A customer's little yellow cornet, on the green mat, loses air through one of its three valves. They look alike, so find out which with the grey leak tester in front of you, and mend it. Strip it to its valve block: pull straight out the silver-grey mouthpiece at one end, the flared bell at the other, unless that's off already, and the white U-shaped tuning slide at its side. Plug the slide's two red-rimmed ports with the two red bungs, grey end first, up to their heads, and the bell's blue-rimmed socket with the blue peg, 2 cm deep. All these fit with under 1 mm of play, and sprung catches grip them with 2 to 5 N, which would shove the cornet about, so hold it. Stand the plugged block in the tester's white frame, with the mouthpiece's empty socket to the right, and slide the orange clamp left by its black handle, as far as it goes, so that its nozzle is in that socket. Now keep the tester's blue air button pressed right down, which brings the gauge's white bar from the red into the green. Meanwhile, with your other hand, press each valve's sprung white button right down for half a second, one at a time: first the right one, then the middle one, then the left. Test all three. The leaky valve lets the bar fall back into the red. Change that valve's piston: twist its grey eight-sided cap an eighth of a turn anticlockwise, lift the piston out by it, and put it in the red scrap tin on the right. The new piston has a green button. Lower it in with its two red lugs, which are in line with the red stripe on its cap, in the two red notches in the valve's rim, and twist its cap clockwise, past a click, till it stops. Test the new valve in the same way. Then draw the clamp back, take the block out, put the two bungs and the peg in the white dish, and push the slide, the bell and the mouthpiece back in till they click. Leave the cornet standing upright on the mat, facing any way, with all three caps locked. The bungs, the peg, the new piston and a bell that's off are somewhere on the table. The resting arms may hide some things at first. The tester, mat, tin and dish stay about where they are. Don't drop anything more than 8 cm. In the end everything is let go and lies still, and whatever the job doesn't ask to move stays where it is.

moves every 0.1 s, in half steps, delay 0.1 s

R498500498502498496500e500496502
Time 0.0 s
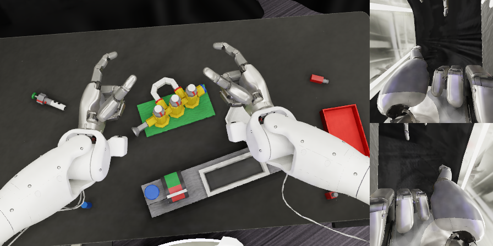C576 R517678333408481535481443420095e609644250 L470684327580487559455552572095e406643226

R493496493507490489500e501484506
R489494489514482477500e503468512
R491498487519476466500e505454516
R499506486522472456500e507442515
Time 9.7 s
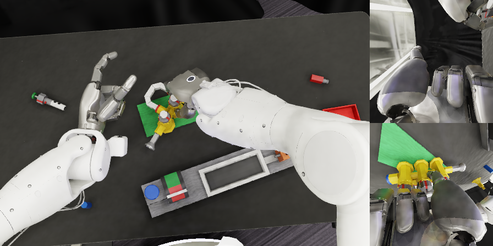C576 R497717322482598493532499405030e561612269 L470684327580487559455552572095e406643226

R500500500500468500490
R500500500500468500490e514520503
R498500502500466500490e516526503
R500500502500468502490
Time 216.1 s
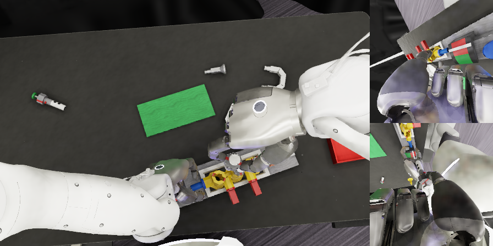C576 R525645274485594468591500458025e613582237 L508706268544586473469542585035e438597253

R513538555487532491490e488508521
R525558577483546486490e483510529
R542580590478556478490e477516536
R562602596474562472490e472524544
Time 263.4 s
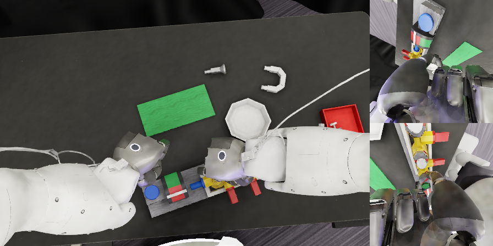C576 R525705274508600495589490456025e577584260 L488702282515599498509500600000e441585249

R498504500
R500504502
R500504502
R500504500
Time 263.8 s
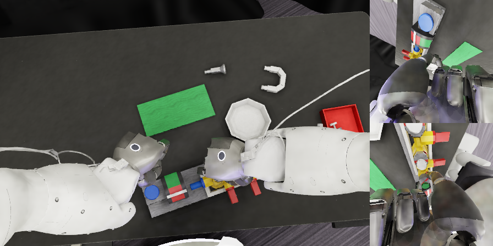C576 R524706274508600495589490455025e577585260 L488702282515599498509500600000e441585249

R500504500
R500504502
R498504502
hold
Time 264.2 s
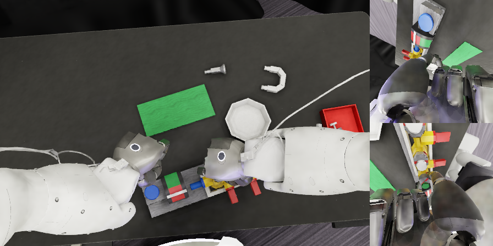C576 R524707274508600495589490455025e576586261 L488702282515599498509500600000e441585249

hold
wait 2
R500500500500500500514
R500498500500500500514
R500498500500500500511
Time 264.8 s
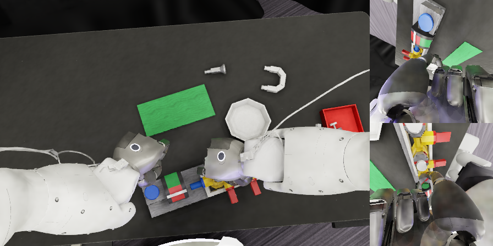C576 R524707274508600495589490455032e576586261 L488702282515599498509500600000e441585249

hold
R500500500500500500465
R500500500500500500465
R500500500500500500477
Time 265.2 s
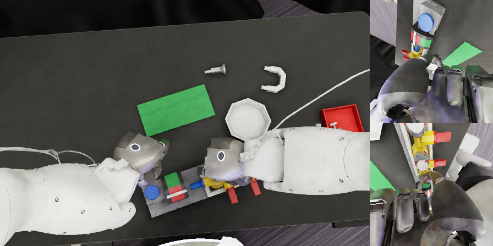C576 R524707274508600495589490455026e577586261 L488702282515599498509500600000e441585249

R500500500500500500477
R500500500500500500477
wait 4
R500500500500514500490
R500500500500528500490
R500500500500532500490
R500500500500532500490
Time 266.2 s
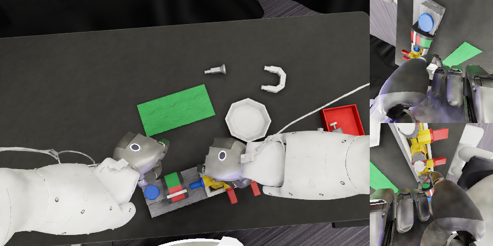C576 R524707274507600493580490441026e578586260 L488702282515599498509500600000e441585249

R500500500500530500490
R500500500500530500490
R500500500500532500490
R500500500500532500490
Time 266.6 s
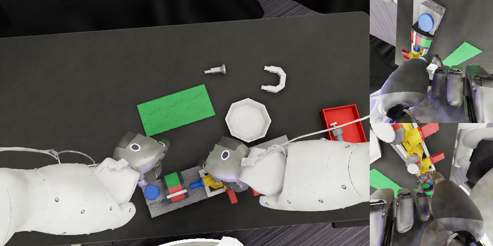C576 R524707274505600492563490423026e579586260 L488702282515599498509500600000e441585249

R500500500500530500490
R500500500500530500490
R500500500500530500490e480496502
R500500500500530500490e470492501
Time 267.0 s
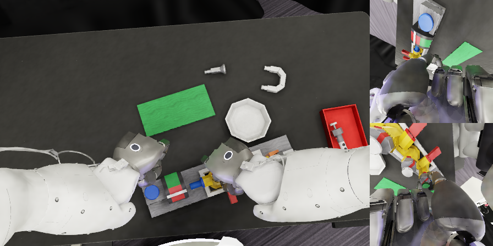C576 R524707274503599490543490410026e579587261 L488702282515599498509500600000e441585249

R498500500502530500490
R498500500502532500490
R500500500500518500490e478494500
Re478490498
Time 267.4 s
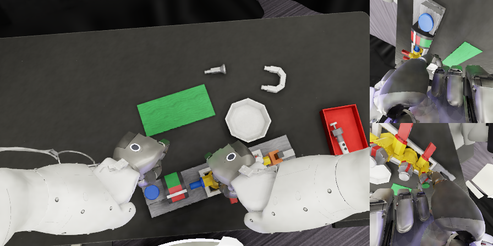C576 R524707274501600490524490403026e575587261 L488702282515599498509500600000e441585249

hold
hold
hold
R500500500500500500518
R500500502500500500518
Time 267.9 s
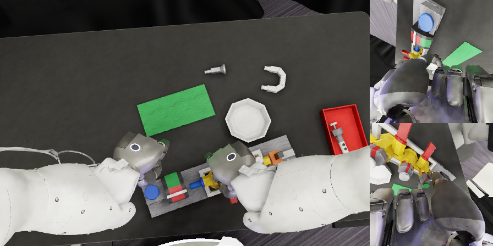C576 R524707274502600491524490403026e573585261 L488702282515599498509500600000e441585249

R500500502500500500514e476490496
Re476490496
R500478500
R500458500
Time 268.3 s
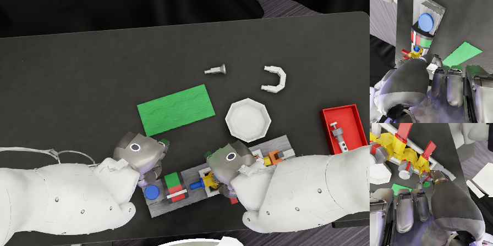C576 R524706274502600491524490403037e571583260 L488702282515599498509500600000e441585249

R500452502e483446464
R500452500e475442462
R500474502502500500462
R500494502500500500462
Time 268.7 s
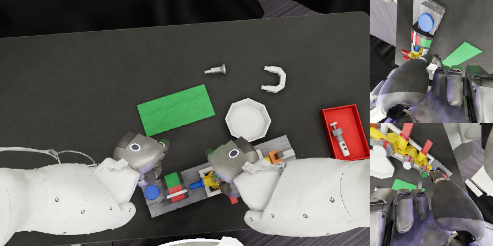C576 R524696274501600491524491403008e571575254 L488702282515599498509500600000e441585249

R500500500500500500493
hold
hold
hold
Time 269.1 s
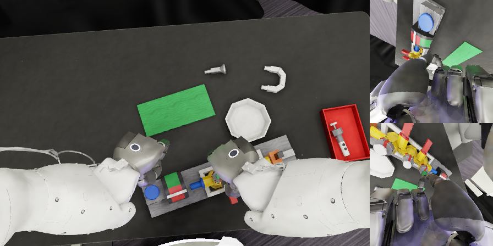C576 R524696274502600491525491404000e571574254 L488702282515599498509500600000e441585249

hold
hold
hold
hold
